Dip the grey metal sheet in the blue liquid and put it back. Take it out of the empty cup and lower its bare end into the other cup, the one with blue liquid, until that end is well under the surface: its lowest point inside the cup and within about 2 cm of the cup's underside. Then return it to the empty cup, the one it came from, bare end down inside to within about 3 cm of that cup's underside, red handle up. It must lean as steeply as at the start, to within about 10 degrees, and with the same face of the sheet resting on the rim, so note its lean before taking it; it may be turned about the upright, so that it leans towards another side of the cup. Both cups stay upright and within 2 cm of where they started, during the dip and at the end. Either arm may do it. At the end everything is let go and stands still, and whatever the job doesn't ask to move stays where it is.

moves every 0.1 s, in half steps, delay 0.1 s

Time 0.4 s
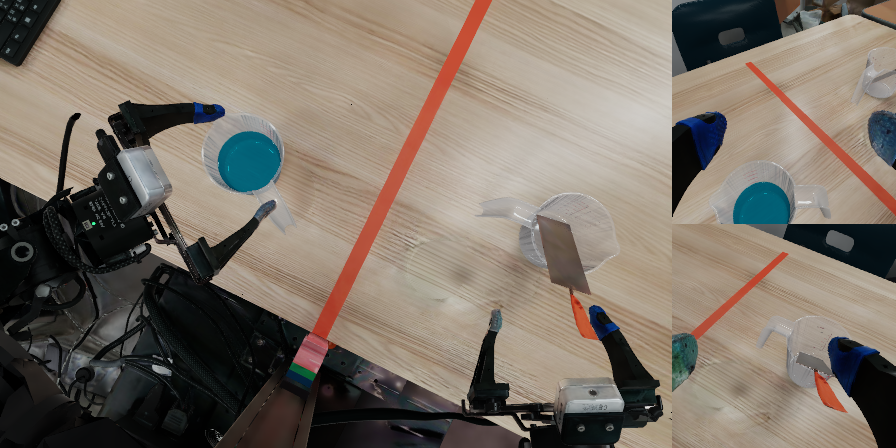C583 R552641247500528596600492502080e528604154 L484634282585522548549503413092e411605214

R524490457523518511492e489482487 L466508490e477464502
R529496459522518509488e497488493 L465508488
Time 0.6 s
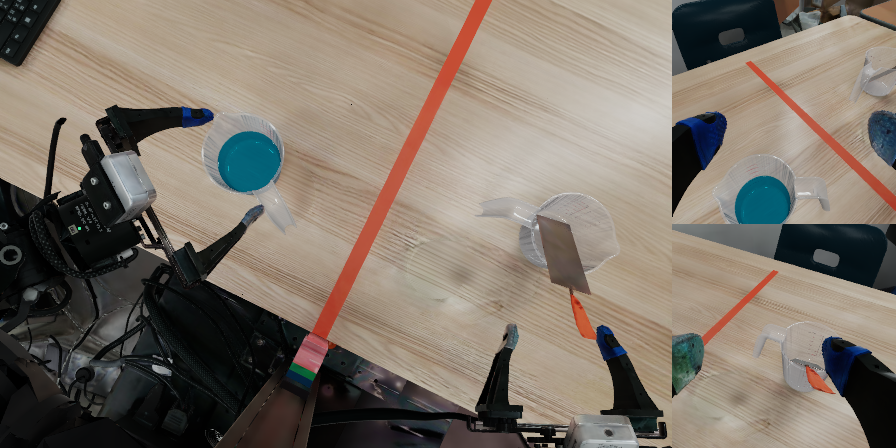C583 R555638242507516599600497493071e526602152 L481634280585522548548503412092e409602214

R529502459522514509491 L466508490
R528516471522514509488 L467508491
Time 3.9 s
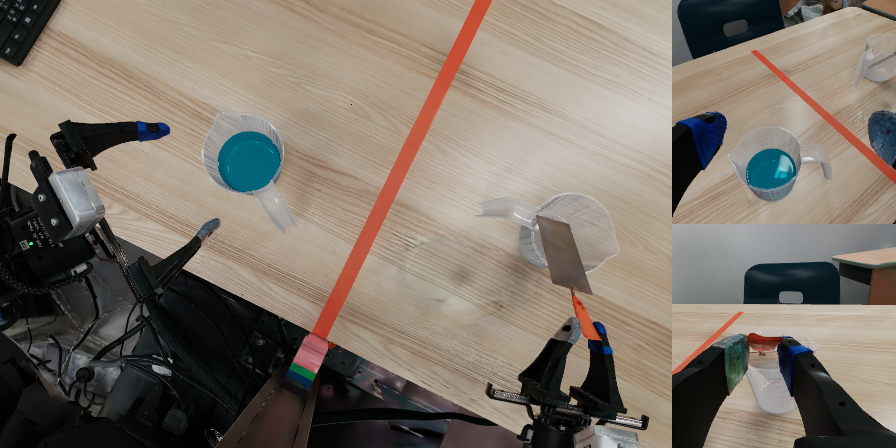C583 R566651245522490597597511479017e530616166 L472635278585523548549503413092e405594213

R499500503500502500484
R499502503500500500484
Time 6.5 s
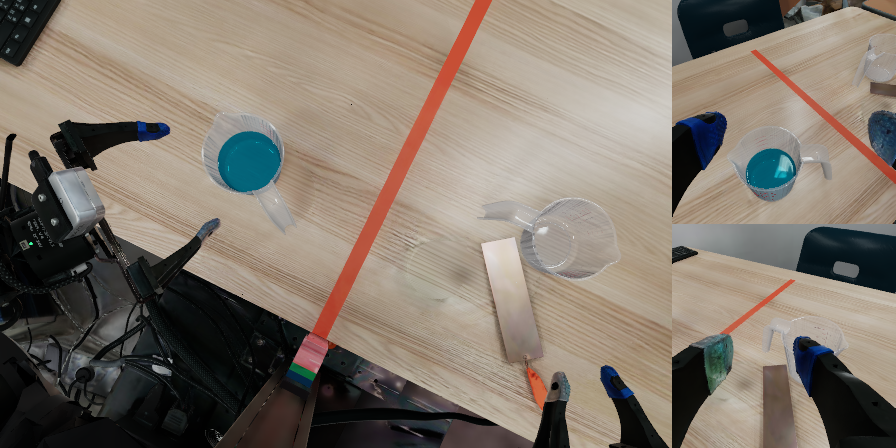C583 R560642234489513599599504511041e545594154 L472635278585523548549503413092e405594213

R508558480480494492518
R507566481476492492518e524506517
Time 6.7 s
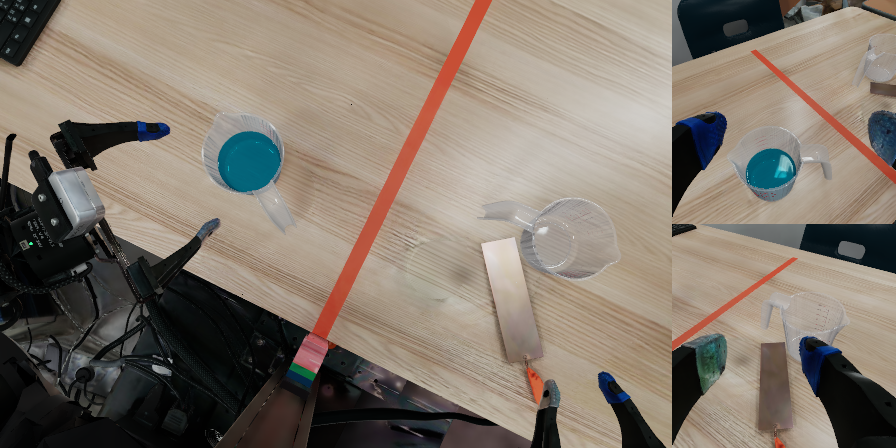C583 R560650231486522597599502513054e547595156 L472635278585523548549503413092e405594213

R507558483479494493509e524504517
R506560488479492493511
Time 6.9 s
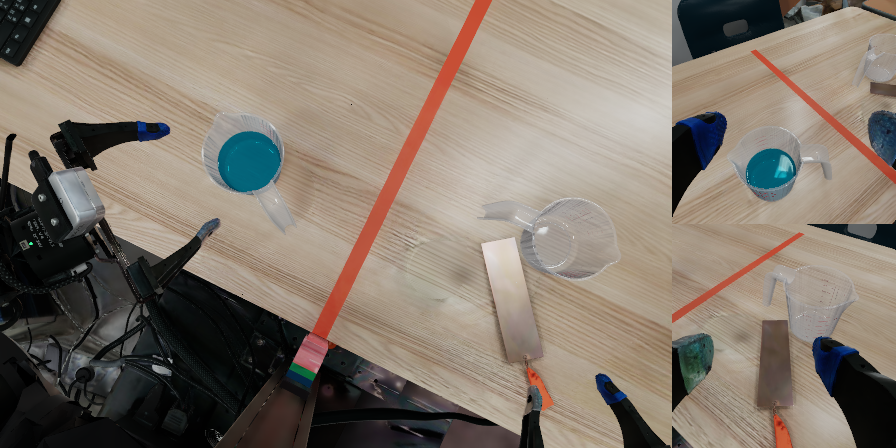C583 R560655230485528595599501516062e548595157 L472635278585523548549503413092e405594213

R503564492479494493511
R505556496483494493506
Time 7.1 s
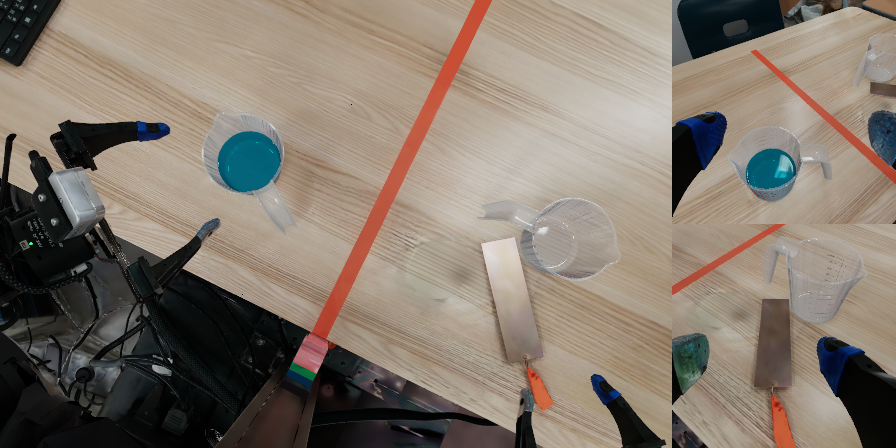C583 R561661228483536592598499519070e550597159 L472635278585523548549503413092e405594213

R503536496489498496500
R502530499
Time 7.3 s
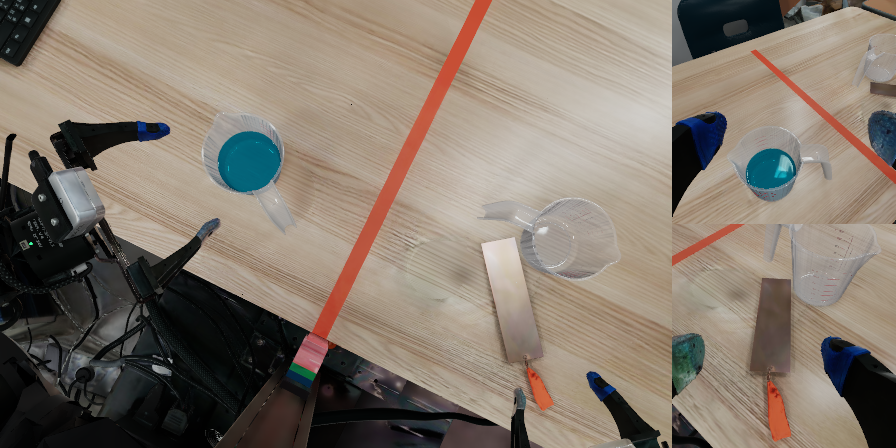C583 R561666228482541589598498521073e550599160 L472635278585523548549503413092e405594213

R498530501
R499528503e503518516
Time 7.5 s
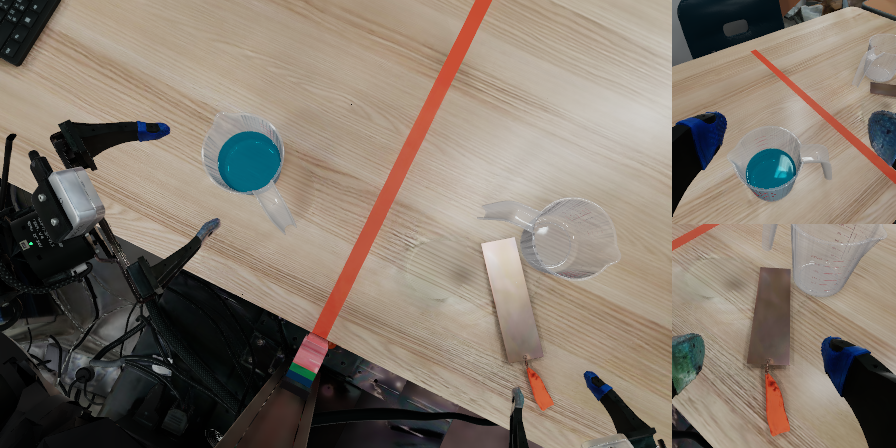C583 R561669228482543588598497521073e550601161 L472635278585523548549503413092e405594213

R501522502498500501500e507512514
R501518502
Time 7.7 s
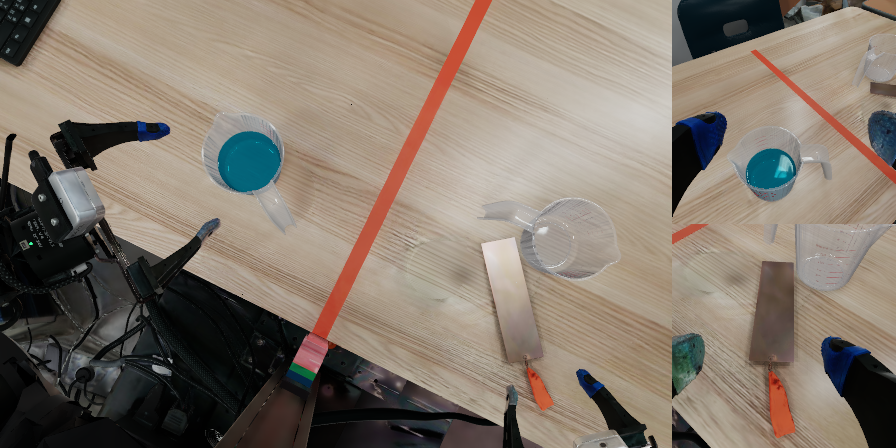C583 R561672228482543588598499521073e550603163 L472635278585523548549503413092e405594213

R502514504
R499514503
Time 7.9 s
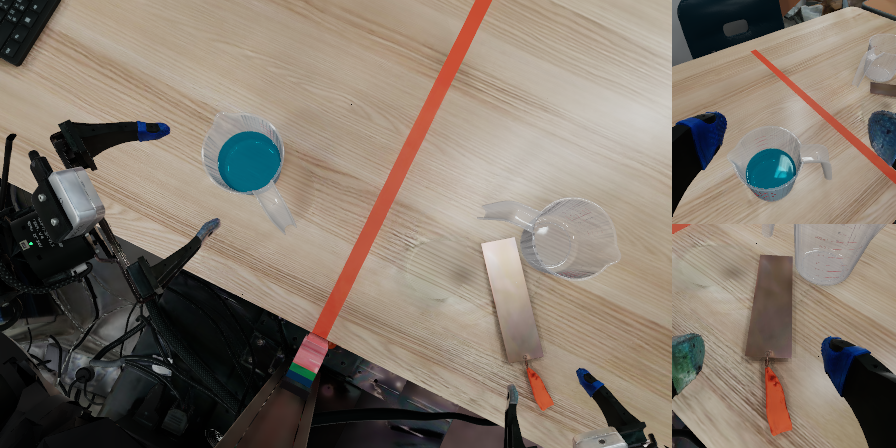C583 R561673228482544588598498521073e550603164 L472635278585523548549503413092e405594213

R496516502
R499514503
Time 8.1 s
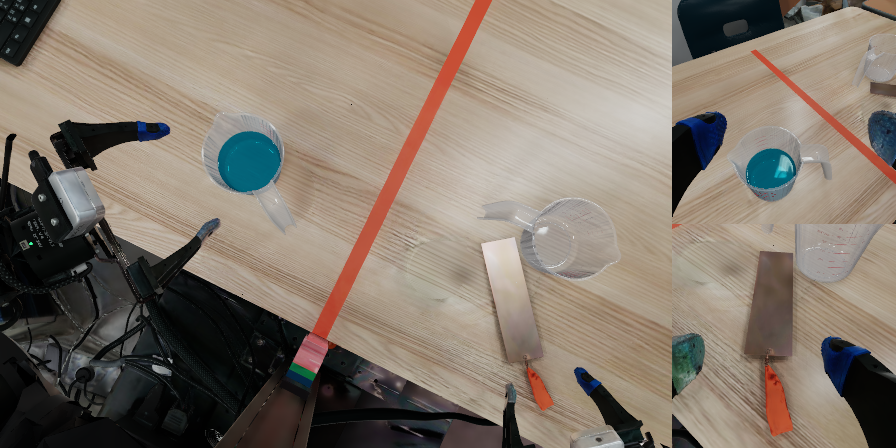C583 R561675228482544588598498521073e550605165 L472635278585523548549503413092e405594213

R499508503
R499504503
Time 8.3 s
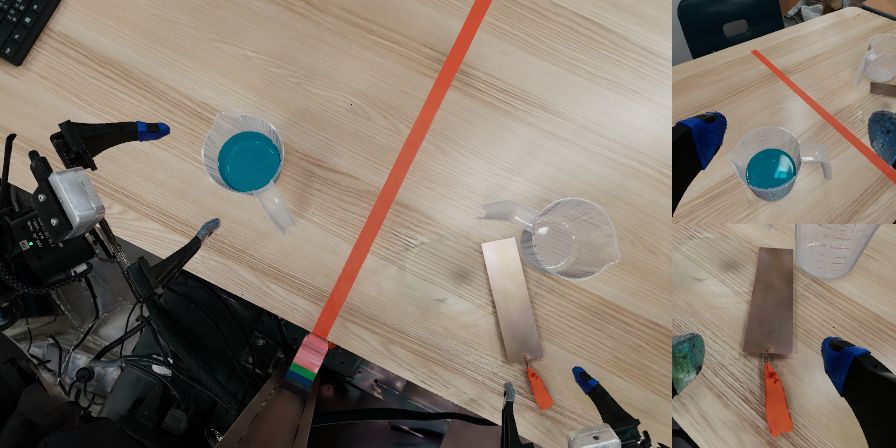C583 R561676228482544588598498521073e550606165 L472635278585523548549503413092e405594213

hold
R496500502
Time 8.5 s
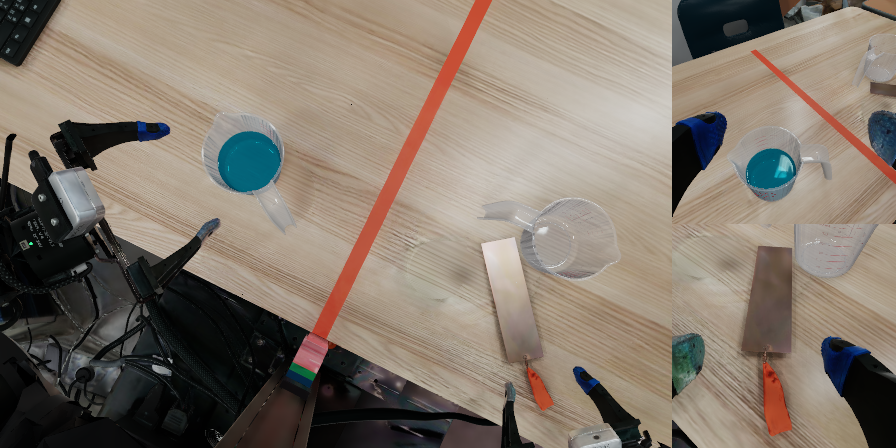C583 R562676228482544588598498521073e550606166 L472635278585523548549503413092e405594213

R496500502
hold
hold
R496500502
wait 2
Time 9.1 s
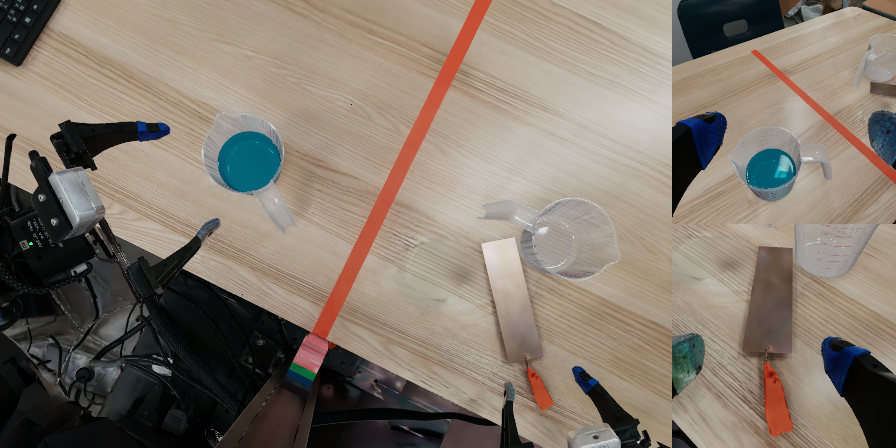C583 R561676228482544588598498521073e550606166 L472635278585523548549503413092e405594213

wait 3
R496514515
R493526528
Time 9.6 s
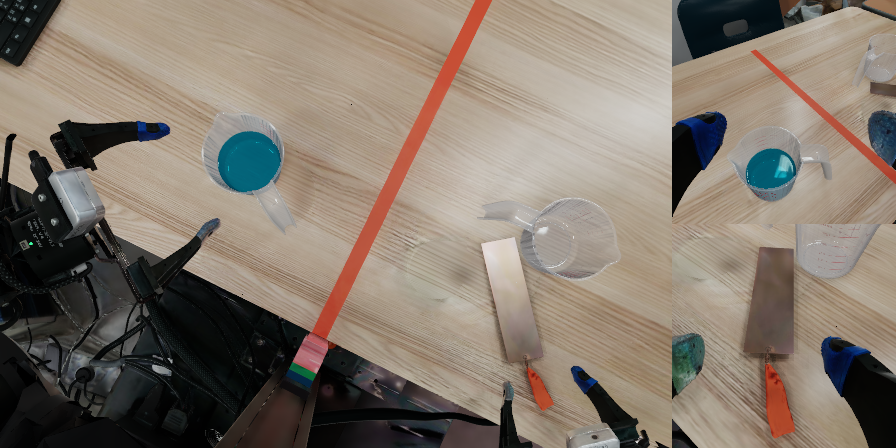C583 R561677229482544588598498521073e549607166 L472635278585523548549503413092e405594213

R494524525
R498522514497500499494
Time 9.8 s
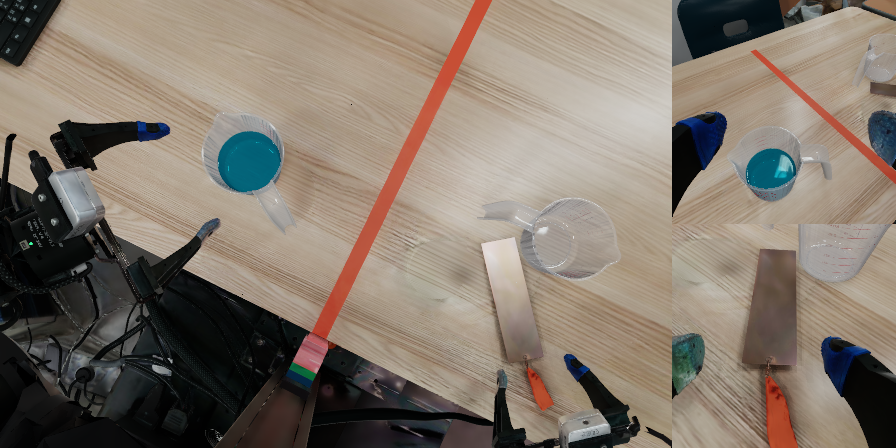C583 R560679232482543588598498521073e549610168 L472635278585523548549503413092e405594213

R499522512496500500494
R499520512
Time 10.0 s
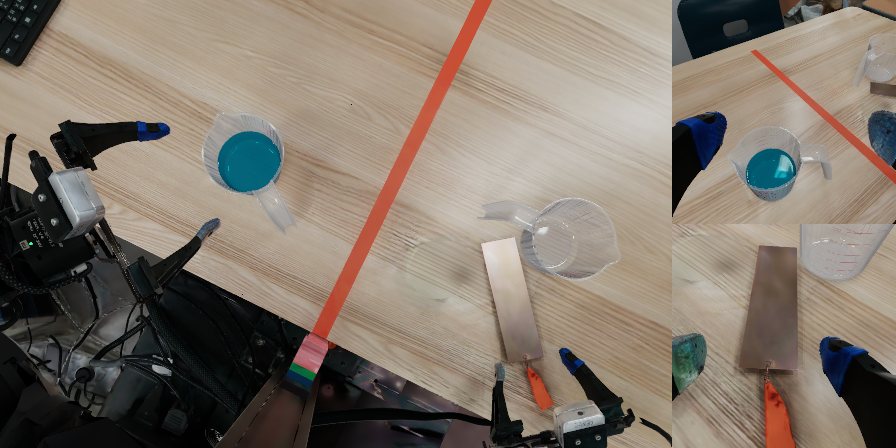C583 R560681234481544588598498522068e548612171 L472635278585523548549503413092e405594213

R500518509
R499516507
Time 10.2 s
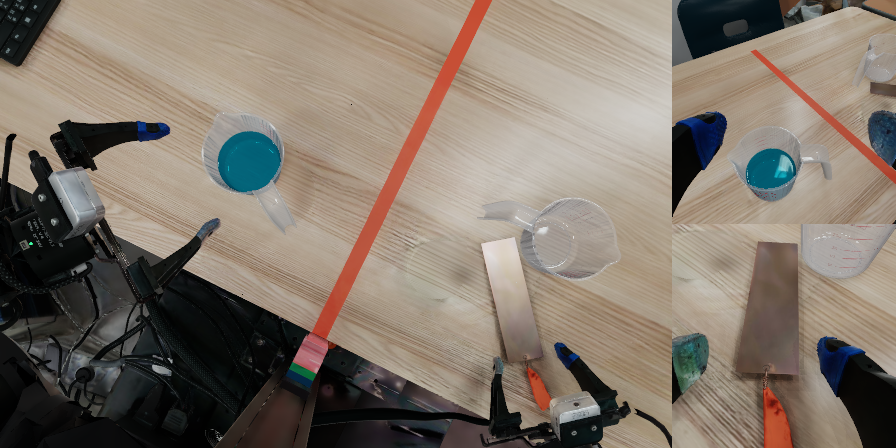C583 R559683235481545588598498522068e548613172 L472635278585523548549503413092e405594213

R500510504
R500510504
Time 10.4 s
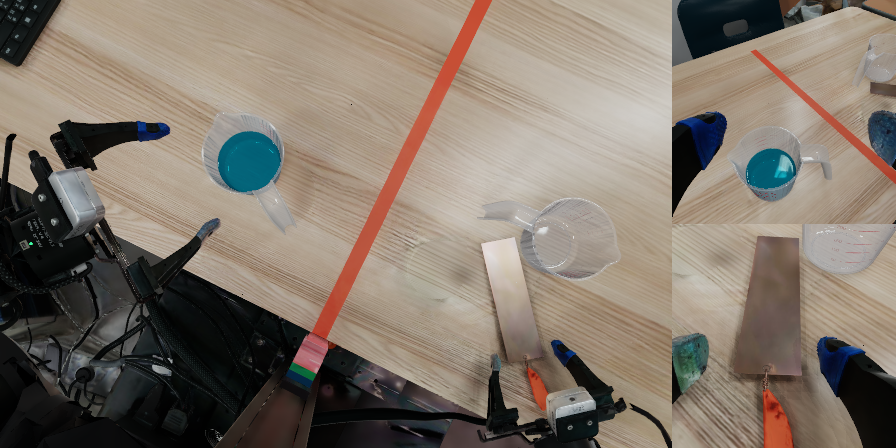C583 R559684235481545588598499521068e547614173 L472635278585523548549503413092e405594213

R502512504
R500514504
